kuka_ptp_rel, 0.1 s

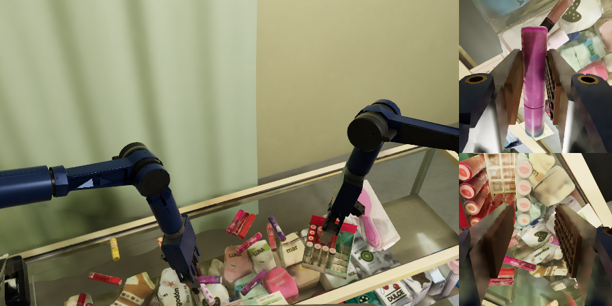R joints 5 53 -77 -68 -72 -19, 504 -193 153, -4 20 -98, -94 33 11, 31. L joints 2 61 -75 78 -65 40, 434 114 83, 1 -17 -99, 99 -14 4, 15. Camera -120 30 936, 76 0 -65, -1 -100 -2

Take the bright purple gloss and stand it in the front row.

R: PTP_REL {A1 0.43, A2 -1.64, A3 0.30, A4 4.10, A5 1.20, A6 -3.01}
R: GRIP(32.2)
L: PTP_REL {A1 -0.84, A2 -0.27, A3 0.44, A4 -2.41, A5 2.54, A6 -0.13}
L: GRIP(9.7)
